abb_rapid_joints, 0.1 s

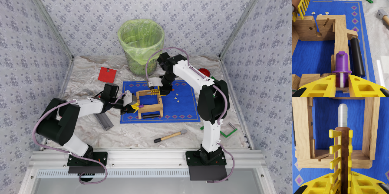R joints 26 117 101 -71 -15 -69, 345 -84 124, -5 25 -97, 99 12 -2, 15. L joints -23 94 39 5 52 42, 267 54 88, 7 -88 -48, -100 -8 1, 13. Camera -112 -2 853, 50 0 -87, 0 -100 -1
T_ROB_R: MoveAbsJ [26.4,116.6,101.5,-70.8,-14.7,-69.4], vmax, fine, tool0;
T_ROB_R: g_MoveTo 14.7;
T_ROB_L: MoveAbsJ [-22.7,93.7,38.9,5.1,51.9,42.0], vmax, fine, tool0;
T_ROB_L: g_MoveTo 13.2;

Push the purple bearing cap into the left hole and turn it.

T_ROB_R: g_MoveTo 0.0;
T_ROB_L: MoveAbsJ [-23.7,93.6,38.1,8.0,51.4,40.7], vmax, fine, tool0;
T_ROB_L: g_MoveTo 25.6;
